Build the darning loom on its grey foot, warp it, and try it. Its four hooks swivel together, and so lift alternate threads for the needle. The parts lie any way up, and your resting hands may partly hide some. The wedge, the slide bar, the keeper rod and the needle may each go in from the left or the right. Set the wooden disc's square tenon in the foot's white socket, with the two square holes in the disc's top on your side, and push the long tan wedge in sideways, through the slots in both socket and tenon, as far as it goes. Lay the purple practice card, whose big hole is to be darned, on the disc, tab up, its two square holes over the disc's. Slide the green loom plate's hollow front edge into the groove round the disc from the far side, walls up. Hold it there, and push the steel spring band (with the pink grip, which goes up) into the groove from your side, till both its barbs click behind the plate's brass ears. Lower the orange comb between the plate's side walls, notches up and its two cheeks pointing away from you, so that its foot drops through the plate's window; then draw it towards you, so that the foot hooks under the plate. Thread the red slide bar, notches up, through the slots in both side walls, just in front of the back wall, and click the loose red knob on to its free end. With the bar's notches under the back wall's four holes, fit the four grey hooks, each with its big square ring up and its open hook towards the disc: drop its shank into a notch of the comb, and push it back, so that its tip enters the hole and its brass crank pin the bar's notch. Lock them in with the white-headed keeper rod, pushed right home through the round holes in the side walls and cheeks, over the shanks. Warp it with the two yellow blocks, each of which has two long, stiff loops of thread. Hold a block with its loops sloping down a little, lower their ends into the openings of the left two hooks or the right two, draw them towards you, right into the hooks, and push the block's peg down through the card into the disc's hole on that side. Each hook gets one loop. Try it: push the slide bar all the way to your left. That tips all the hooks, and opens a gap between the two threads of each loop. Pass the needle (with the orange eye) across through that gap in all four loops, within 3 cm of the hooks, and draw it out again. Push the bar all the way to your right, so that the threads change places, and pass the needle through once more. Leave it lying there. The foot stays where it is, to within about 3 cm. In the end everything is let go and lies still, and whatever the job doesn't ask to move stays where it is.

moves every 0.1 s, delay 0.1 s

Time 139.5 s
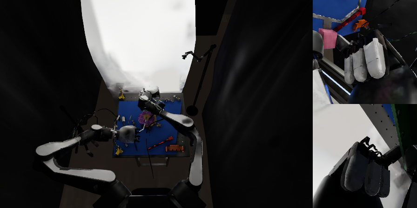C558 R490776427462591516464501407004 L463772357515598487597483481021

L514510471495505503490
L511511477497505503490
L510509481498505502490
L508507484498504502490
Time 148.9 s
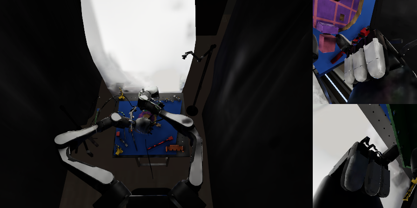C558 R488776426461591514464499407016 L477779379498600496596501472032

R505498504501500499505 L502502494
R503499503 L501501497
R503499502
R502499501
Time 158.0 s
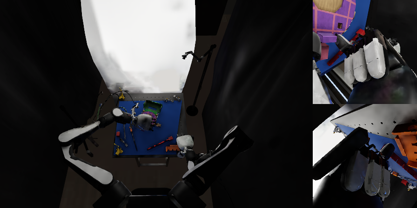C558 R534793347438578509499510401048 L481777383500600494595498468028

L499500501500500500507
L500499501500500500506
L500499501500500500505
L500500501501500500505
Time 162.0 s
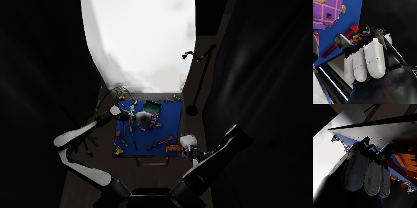C558 R540798348436577503500504400046 L480766382500600495595498469032

R501500500500500499460
R501500500500500499460
R500500500500500500470
R500500500500500500470
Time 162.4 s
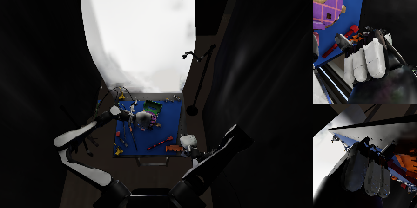C558 R540798348437577503500504400033 L480766382500600495595498469032

R500500500500500500470
R500492500
R500483500
R501477501
R501474502
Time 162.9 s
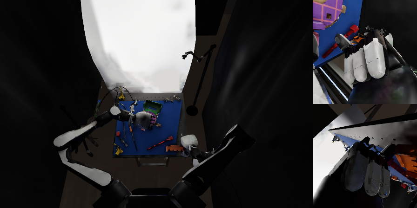C558 R541794348437578502500503400033 L480766382500600495595498469032

R502482503
R502491503
R501497501
hold
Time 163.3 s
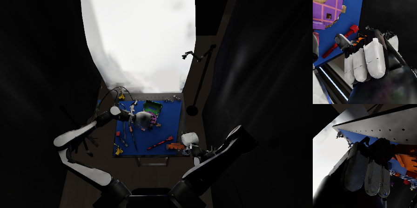C558 R541789349437578504499504400033 L480766382500600495595498469032

hold
hold
R499486505496506503490 L500492501497496493481
R499472511492512507490 L499485501494493486481
R500474513497508505490 L496490502495494490487
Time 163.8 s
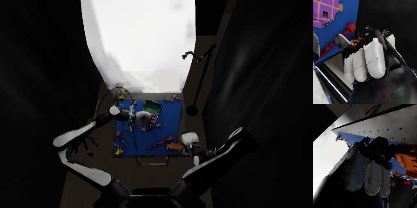C558 R540786349433575502492495400033 L481763381510599490595487472021

R501472519498509504490 L492493504495493491495
R500472520494513505490 L494490504494492487500
R491466524494515510490 L493489504492491485500
R489467527496515511490 L491491505492490485500
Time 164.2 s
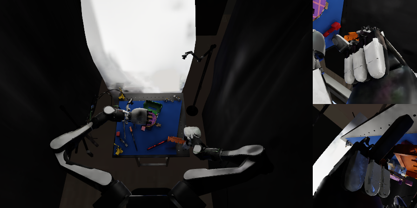C558 R542777355433574506478488403033 L480759382528595484594469483017

R484468528495516513490 L492493505492490485500
R485468531494517512490 L492495505492491485500
R486478522497511509490 L494498503495495491500
R484480522497510508490 L495499503495495491500
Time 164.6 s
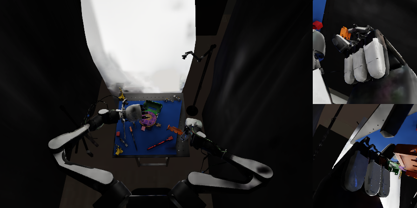C558 R538766365426566516461478410033 L478756384548585479587451497017

R484480523493513507490 L498497505494493487500
R486483520496509506490 L498499503495495491500
R482483521496507505490 L498503503495495491500
R478483522493510507490 L501501505494493487500
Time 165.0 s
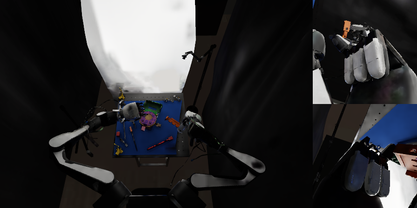C558 R535761370424562521450466420033 L477754386562576479578438508017

R481486518495507505490 L501503503494496491500
R476489518495506505490 L504507504495496491500
R471490518493509508490 L507508508495494487500
R475492516495506506490 L507509505494496490500
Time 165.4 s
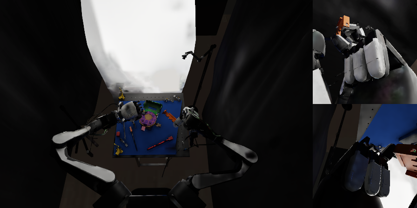C558 R527756378422556527444454431033 L478755389575563479566428519017

R470497512495504506490 L506507501497499496500
R464502509494505507490 L503502500
R461504507494503507490
R461509501495501507490
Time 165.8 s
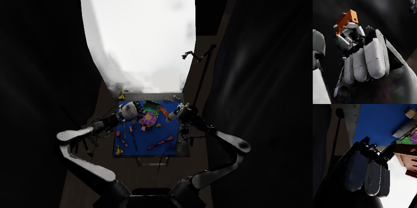C558 R516756382418549531444444439033 L479757389577560478564426522017

R464512497496500507490
R469513495496498505490
R475511496497499504490
R480510496497500504490
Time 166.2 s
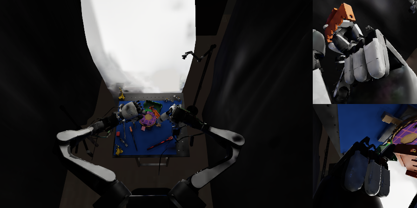C558 R504760382415543530448436443033 L479757389577560478564426522017

R484509495497500504490
R488508495497501504490
R491507496498501503490
R492506497498501502490
